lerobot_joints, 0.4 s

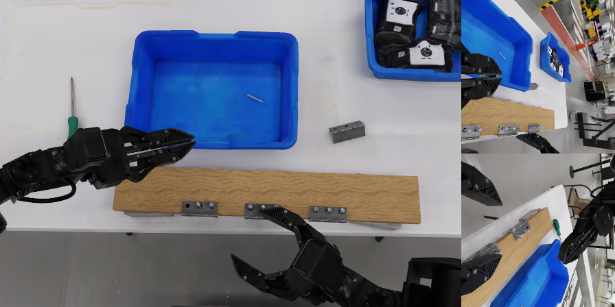R joints -18 -59 78 -129 -33 12 -17, 244 21 98, 44 75 -50, 86 -51 0, 80. L joints -30 74 -67 -112 34 -8 -18, 385 126 152, 36 -80 -47, -93 -30 -20, 4. Camera 152 5 854, 29 6 -95, 4 -100 -5
{"right_j1.pos": -18.2, "right_j2.pos": -58.5, "right_j3.pos": 78.4, "right_j4.pos": -129.0, "right_j5.pos": -32.6, "right_j6.pos": 11.9, "right_j7.pos": -16.9, "right_grip.pos": 77, "left_j1.pos": -30.5, "left_j2.pos": 74.0, "left_j3.pos": -67.3, "left_j4.pos": -111.6, "left_j5.pos": 34.4, "left_j6.pos": -8.3, "left_j7.pos": -18.3, "left_grip.pos": 4}

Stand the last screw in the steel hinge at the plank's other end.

{"right_j1.pos": -18.2, "right_j2.pos": -58.5, "right_j3.pos": 78.4, "right_j4.pos": -129.0, "right_j5.pos": -32.6, "right_j6.pos": 11.9, "right_j7.pos": -16.9, "right_grip.pos": 76, "left_j1.pos": -18.5, "left_j2.pos": 76.3, "left_j3.pos": -71.4, "left_j4.pos": -107.3, "left_j5.pos": 34.3, "left_j6.pos": -32.2, "left_j7.pos": -6.2, "left_grip.pos": 0}
